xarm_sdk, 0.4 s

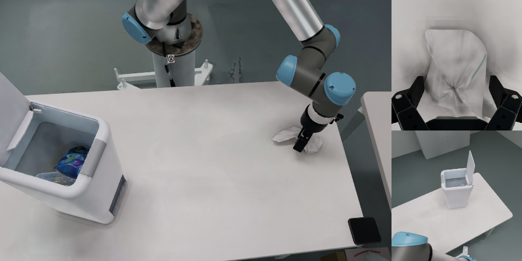R 265 594 5, 0 0 -100, 99 -13 0, 87. Camera 852 448 994, -43 -17 -89, -40 92 2
arm.set_servo_cartesian([265.1, 594.5, 5.3, -179.7, -0.1, 82.7])
arm.set_gripper_position(840)

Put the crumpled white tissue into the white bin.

arm.set_servo_cartesian([265.3, 594.5, 11.8, -179.7, 0.1, 82.7])
arm.set_gripper_position(284)
